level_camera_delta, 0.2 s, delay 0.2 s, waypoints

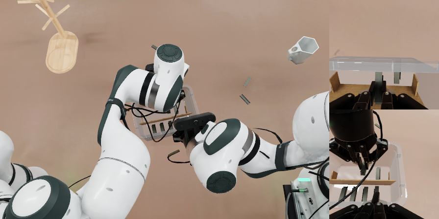R 67 898 284, -14 75 64, 97 -2 24, 0. L -4 958 383, -1 100 -2, 97 2 23, 15. Camera 1037, -1 93 36, 100 1 0

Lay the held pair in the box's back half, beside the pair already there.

R498509500500503503500 L502540511503502498485
